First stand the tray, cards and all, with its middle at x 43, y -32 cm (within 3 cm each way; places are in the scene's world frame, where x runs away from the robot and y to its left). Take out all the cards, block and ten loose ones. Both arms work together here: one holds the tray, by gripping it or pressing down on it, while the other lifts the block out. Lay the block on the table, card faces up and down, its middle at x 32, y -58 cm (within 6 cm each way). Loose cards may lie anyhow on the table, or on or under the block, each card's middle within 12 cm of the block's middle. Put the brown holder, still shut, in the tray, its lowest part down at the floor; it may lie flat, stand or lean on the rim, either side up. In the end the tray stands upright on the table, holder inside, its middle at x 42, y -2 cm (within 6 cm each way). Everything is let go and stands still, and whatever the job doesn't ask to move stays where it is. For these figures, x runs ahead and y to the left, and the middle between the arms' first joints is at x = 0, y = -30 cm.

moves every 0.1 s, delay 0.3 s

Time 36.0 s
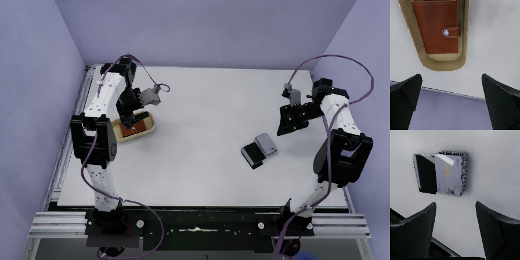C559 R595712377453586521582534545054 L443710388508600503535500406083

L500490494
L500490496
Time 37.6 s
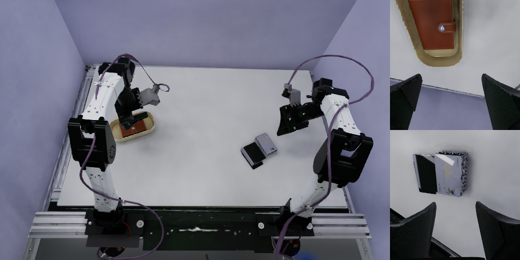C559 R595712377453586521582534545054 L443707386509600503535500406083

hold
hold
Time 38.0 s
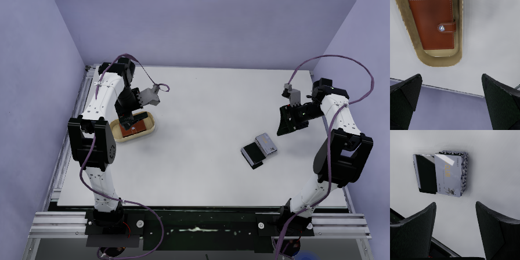C559 R595712377453586521582534545054 L443707386509600503535500406083

done
